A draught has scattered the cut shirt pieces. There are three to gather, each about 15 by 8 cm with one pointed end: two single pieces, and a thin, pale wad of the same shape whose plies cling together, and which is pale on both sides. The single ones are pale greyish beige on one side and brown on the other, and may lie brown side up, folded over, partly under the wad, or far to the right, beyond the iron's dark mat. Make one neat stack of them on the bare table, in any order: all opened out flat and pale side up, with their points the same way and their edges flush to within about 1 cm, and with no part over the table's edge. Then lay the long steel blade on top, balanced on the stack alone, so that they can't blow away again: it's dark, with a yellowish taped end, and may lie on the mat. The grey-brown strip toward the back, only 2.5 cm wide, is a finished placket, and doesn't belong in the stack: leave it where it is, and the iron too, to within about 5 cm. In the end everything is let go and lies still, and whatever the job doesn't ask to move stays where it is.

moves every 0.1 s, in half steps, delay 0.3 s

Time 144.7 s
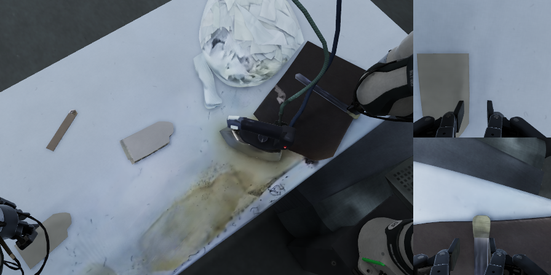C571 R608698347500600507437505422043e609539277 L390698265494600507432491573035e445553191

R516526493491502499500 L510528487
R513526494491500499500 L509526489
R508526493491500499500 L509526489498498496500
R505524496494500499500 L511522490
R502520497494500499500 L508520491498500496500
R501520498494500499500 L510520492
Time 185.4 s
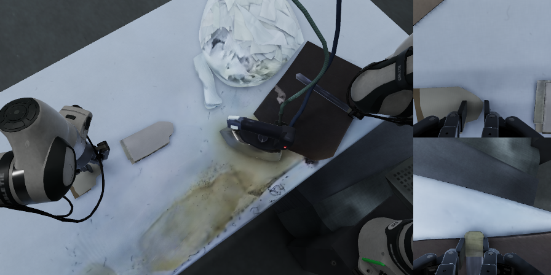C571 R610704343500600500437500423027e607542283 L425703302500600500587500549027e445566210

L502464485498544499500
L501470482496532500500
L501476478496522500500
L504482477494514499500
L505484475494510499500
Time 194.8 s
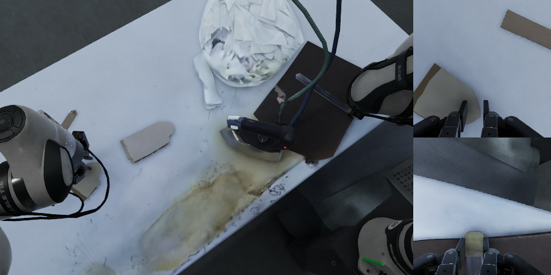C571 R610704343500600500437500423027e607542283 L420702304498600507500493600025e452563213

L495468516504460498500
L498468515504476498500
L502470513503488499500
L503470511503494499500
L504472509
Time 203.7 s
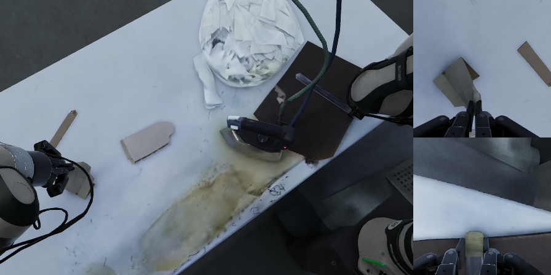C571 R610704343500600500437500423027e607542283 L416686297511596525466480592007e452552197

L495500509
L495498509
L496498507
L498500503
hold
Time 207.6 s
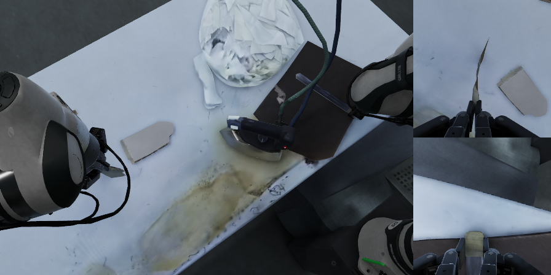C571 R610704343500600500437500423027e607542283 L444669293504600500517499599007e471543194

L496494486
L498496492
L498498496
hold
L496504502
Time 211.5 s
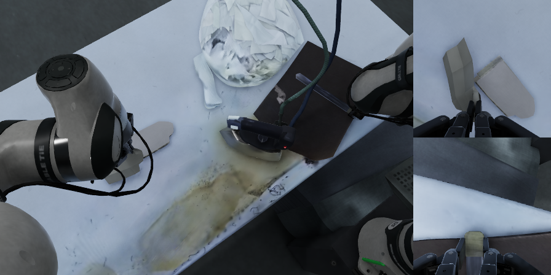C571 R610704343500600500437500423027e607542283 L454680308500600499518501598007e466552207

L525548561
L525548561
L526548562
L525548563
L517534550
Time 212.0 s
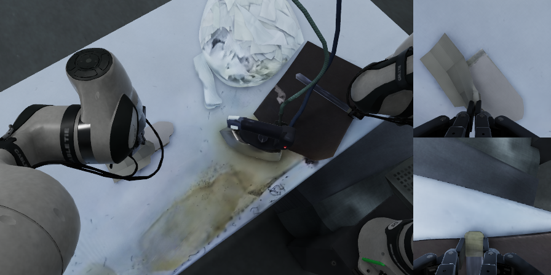C571 R610704343500600500437500423027e607542283 L459689317500600499518501598006e464559216

L517530547
L514526543
L511520537
L510520534
L511518529
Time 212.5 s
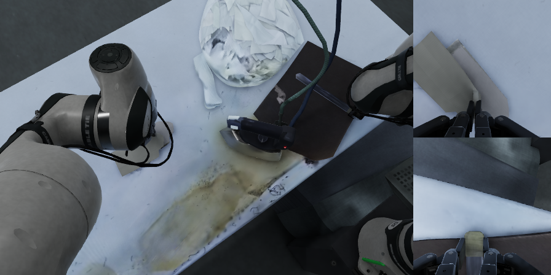C571 R610704343500600500437500423027e607542283 L464697325501600499518501598006e465567224

L508514526
L507512523
L507510520
L505510519
L506510517
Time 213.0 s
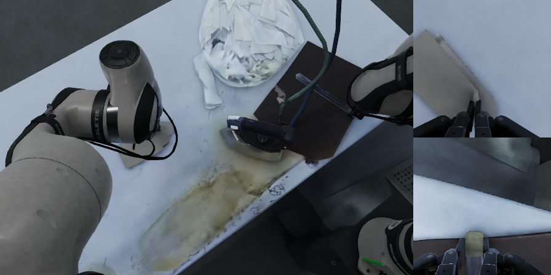C571 R610704343500600500437500423027e607542283 L466700329501600500518500598006e465572227

L504506514
L502502508
L500500504
hold
L500496500
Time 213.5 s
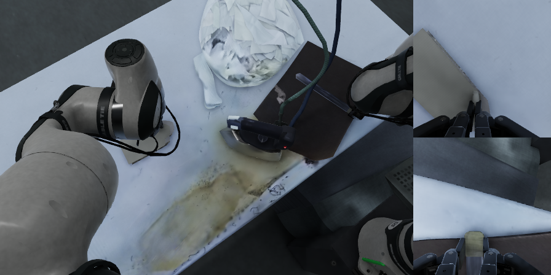C571 R610704343500600500437500423027e607542283 L468703333501600501518499598006e466575229

L500496500
L500496500
hold
hold
hold
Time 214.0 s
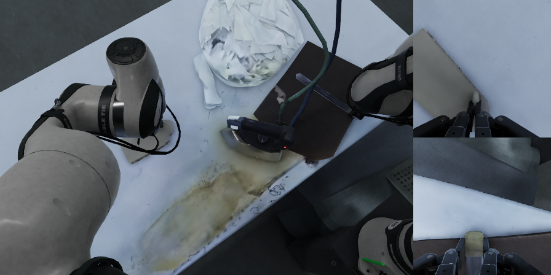C571 R610704343500600500437500423027e607542283 L468703333500600500518500598006e466575230

hold
hold
hold
hold
hold
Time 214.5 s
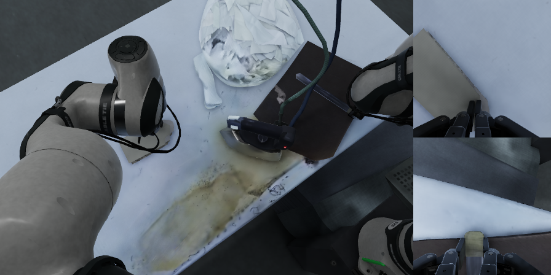C571 R610704343500600500437500423027e607542283 L467702333500600500518500598006e467575230

hold
R500484500 L504500500
R500468500 L506500501
R502454497 L510500503
R501446491 L511502504
R515444474496490502490 L513502505
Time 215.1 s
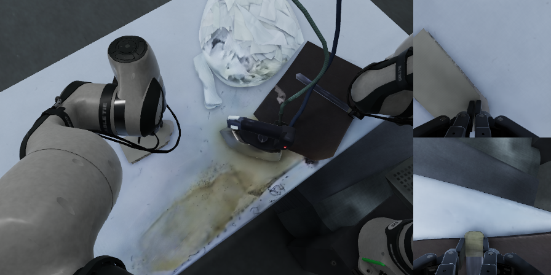C571 R611704344501600500437501422027e607542282 L467702333500600500518500598006e467575230

R531446463495478504490 L514502508
R551452449495466504490 L509502508
R564458442498458503490 L506502506
R563456440498454503490 L504502505
R559454439498452503490 L502502504
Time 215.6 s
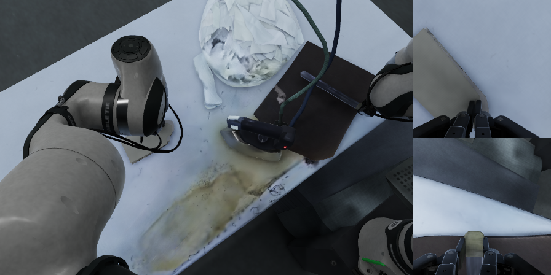C571 R613697343502600501441502419027e612538274 L469702333500600500518500598006e467576230

R536450449498450503490 L502500504500500500495
R520448458498448503490
R503446467498446503490
R494446471498446503490
R486446476498444503490
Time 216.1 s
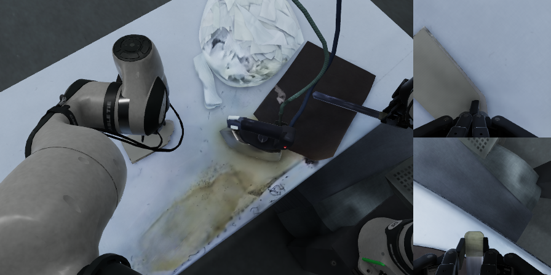C571 R625690333502600500467501405027e622536258 L469703334500600500518500598000e468576231

R481444477499444502490
R475444479499444502490
R467446481499444502490
R458444480499448502490
R453444482497450501490
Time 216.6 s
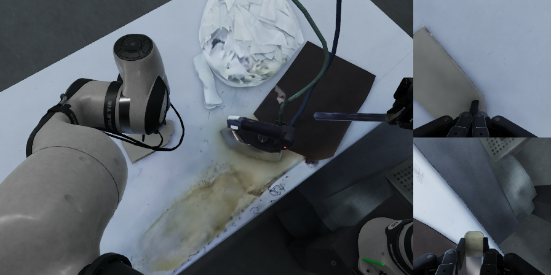C571 R623682329501600500500500400027e628536242 L470703334500600500518500598000e468576231

R441442482498456499490
R432442481498462499490
R428446481498468499490
R431454483497474501490
R440460484496480502490
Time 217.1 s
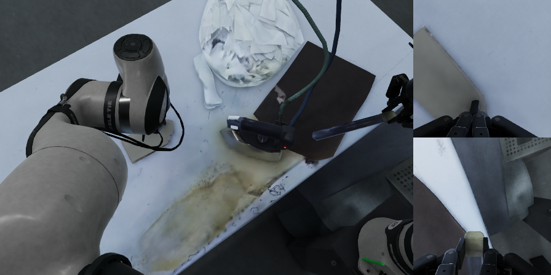C571 R614673327500600501529501404027e634540230 L470703334500600500518500598000e468576231

R459472487496486502490
R468476488495488501490
R471478490495490501490
R471480490495490501490
R474480494495490501490
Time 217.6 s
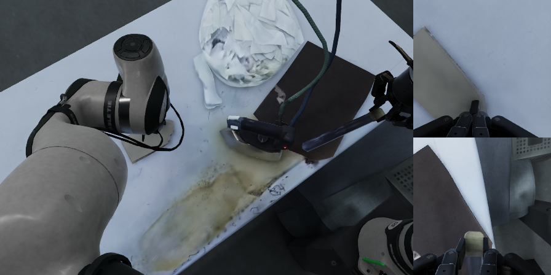C571 R603666325501600502542502409027e638543224 L470703334500600500518500598000e468576231

R475480495495492501490
R478480494495492501490
R479478497494492499490
R479478497494492499490
R483480497494494499490e508500510
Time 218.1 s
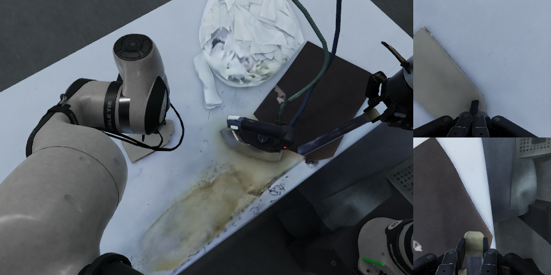C571 R599664324500600502546502411027e640544223 L470703334500600500518500598000e468576231

R488484500495496501490e508500510
R493486500495498501490
R497488501
R500488500
R500488500
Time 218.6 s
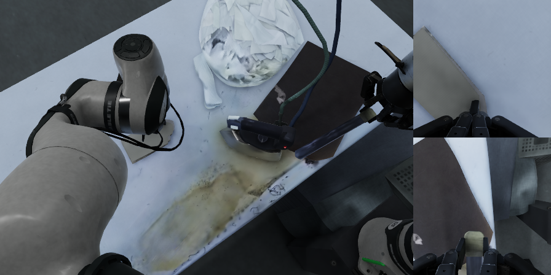C571 R596663323500600502549502413027e641544223 L470703334500600500518500598000e468576231

R499490502
R496494502
hold
hold
hold
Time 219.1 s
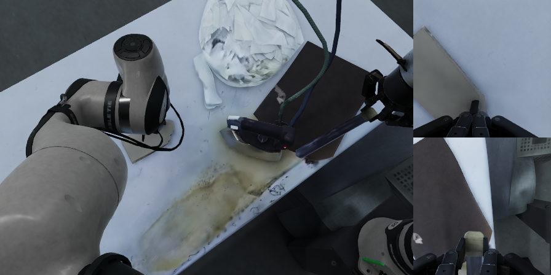C571 R596662323500600501549501413027e642544224 L470703334500600500518500598000e468576231

R502504501
R502504501
hold
hold
hold
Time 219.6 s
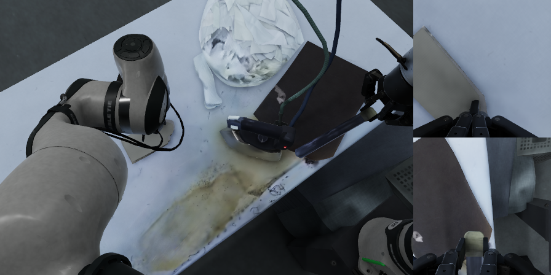C571 R596661323500600500549500413027e642544224 L470703334500600500518500598000e468576231

hold
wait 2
R471498495 L498474496
R442496489 L494448494
R414494485 L491422492500502500500
R426496487 L492424490
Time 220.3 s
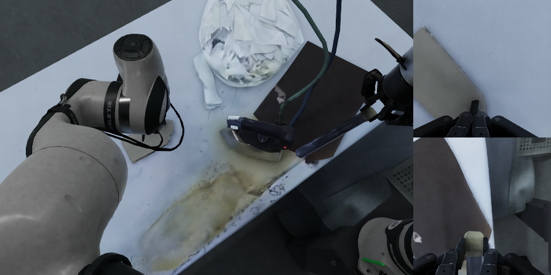C571 R596662323500600499549500413027e641544225 L470703334500600500518500598000e468576231

R423496490 L479426476499510497514
R420498490502504497490 L468436460499518497507
R408496488504504498490 L457442447498524496500
R424498491504506498490 L465456449499522495500
R422500494504506498490 L467454446499522495507
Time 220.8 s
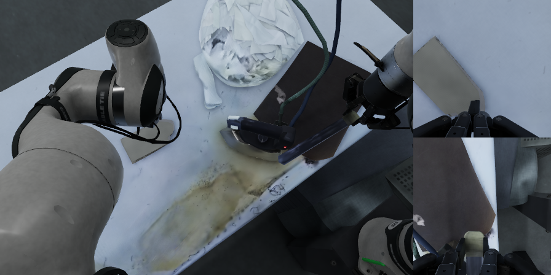C571 R585661320499600499552499414027e642543228 L468694335498600500518500598003e469572229

R419502497502506497490 L468452444499524495507
R407502497502506497490 L466448439499526497500
R420502498502506497490 L473454447499522497500
R416506502504506498490 L472454444499522497506
R412506504504506498490 L469456442499524497506
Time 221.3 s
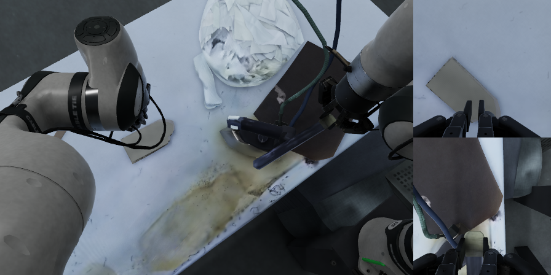C571 R569659318499600499552499415027e638540234 L458685329499600500530500596014e466565222

R403508504504506498490 L465454438500526496500
R422506503502506497490 L473462447500522496500
R418510505501506498490 L471462446500522496500
R413510510503508499490 L470464443499524497500
R404510514503508499490 L467462441499526497500
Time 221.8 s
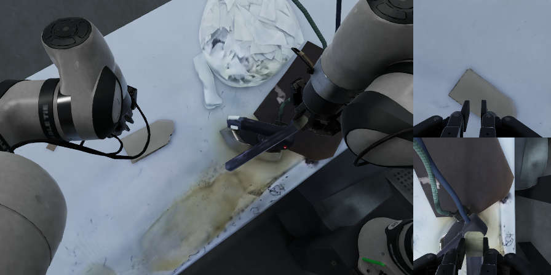C571 R554659317499600499553500415027e630537242 L450678323498600500541501591020e464559216

R395512513503506499490 L464462439499526497506
R391514515503506499490 L464462439499524497506
R390516517501506498490 L465464440499524497500
R418514514501506498490 L480472451499520497500
R417516516501506498490 L480476451499520497500
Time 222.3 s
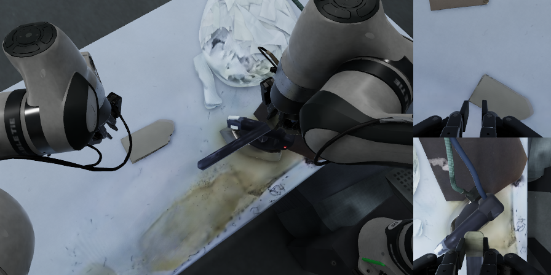C571 R539660318499600499553500415027e619535250 L442673316499600500551501586024e463555210

R414516517503506499490 L478478450499520497500
R402516517503506499490 L473478447500522496500
R394522519503506499490 L466476443502522497500
R390528522503506499490 L464474442501524498500
R399530522503508499490 L468476444501522498500
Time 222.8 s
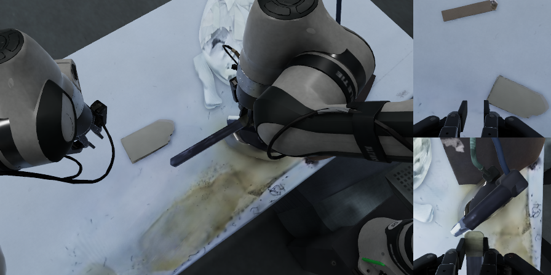C571 R524662320500600499553499415027e606536258 L435669309499600499560501580026e463551204

R403536527503508499490 L474478450501522498505
R405540528502508501490 L477480452501520498505
R403544531502506501490 L478482455501520498500
R419536524502506501490 L485484461501516498500
R422544526502506501490 L485484461501516498500
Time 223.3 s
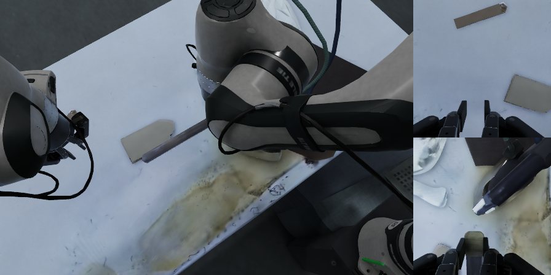C571 R507666324501600499553499415027e592539265 L427666302499600499568501573030e463548200

R423550529502506501490 L485484461501516498500
R420556534502506501490 L482484459501518498500
R433546528502508501490 L486486464501514498500
R432552530501508503490 L486486464501514498500
R429554530501506503490 L486486464501516498500
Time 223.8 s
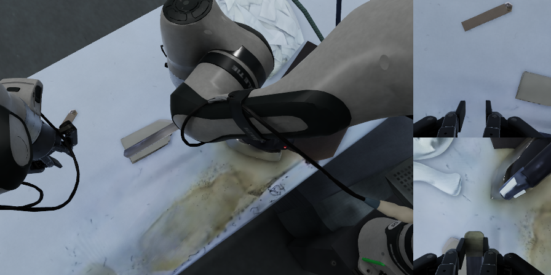C571 R494674329501600499553499415027e579546272 L421664297499600500573501568031e463547197

R425560533502506504490 L484486460501516498500
R437548525502506504490 L488488465501514498500
R449552519502506504490 L483486462501514498500
R459552515502506504490 L480484458499516497500
R470554508503506506490 L486486464499514497500
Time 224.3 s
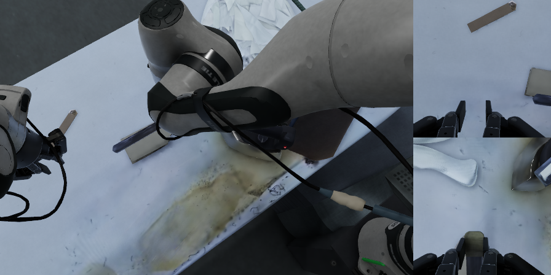C571 R485682334501600499553499415027e570554277 L417663293499600500577501564031e463545194

R477554503505506507490 L494488471501510498500
R483540497503506506490 L502492480501508498500
R490532494501506505490 L507494483501506498500
R493524492501506505490 L508496486501506498500
R493514492500506504490 L508496486
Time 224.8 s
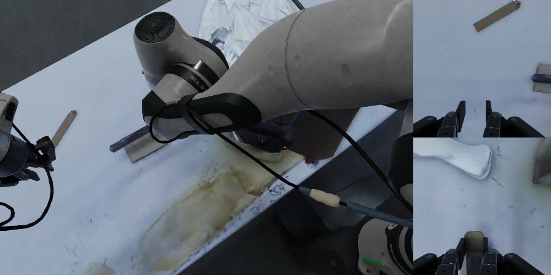C571 R480694338500600501553501415027e563562281 L413661289500600500581500559031e463545192

R497514489501506503490 L505496487
R500514488499506502490 L503496490
R499510490499506502490 L502496497
R500512488499506502490
R500512488499506502490 L500502504
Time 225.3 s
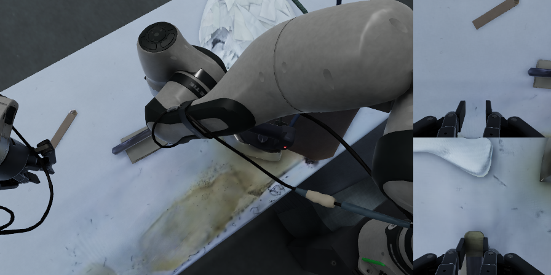C571 R480699337500600501553501415027e561564282 L414661287500600500582500557031e464544191

R499508490499506502490 L500502504
R499510490499506502490 L499504506
R499510490499506502490 L497502505
R497506489501506503490 L497502505
R496502491501506503490 L497502505
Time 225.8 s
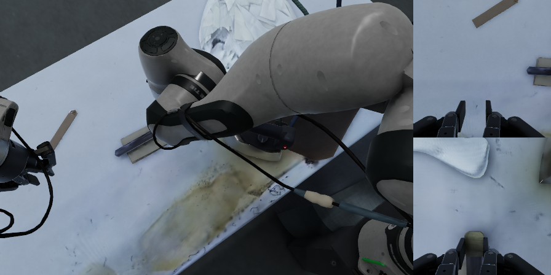C571 R481702337501600500553499415027e560565283 L414660286500600500582500557031e465543190

R495500493501506503490 L497502505
R493498492501506503490 L499502506
R493498492501506503490 L499502506
R493498492501506503490 L500504504
R495498493 L500504504
R499498497 L499504502
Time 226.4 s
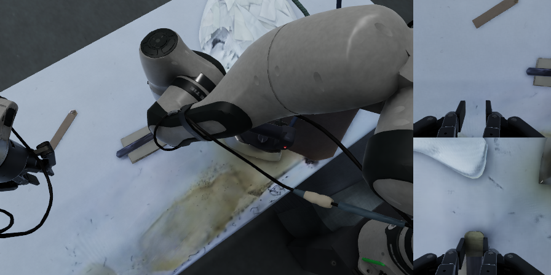C571 R482703336502600500553499415027e560566283 L414660286500600500582500557031e465543190

R503498499 L499504502
R506498501
R506498501
R506498501
R504496500
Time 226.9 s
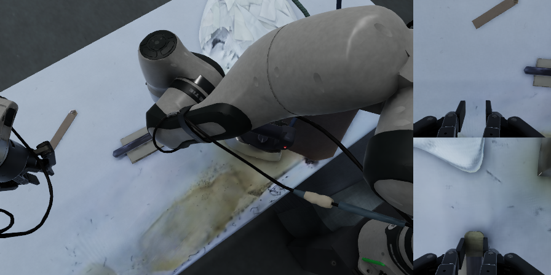C571 R480703335500600499550499414027e560566283 L414661287500600500582500557031e465543190

R503496499
R503496499
R501494498
R503496499
R503496499
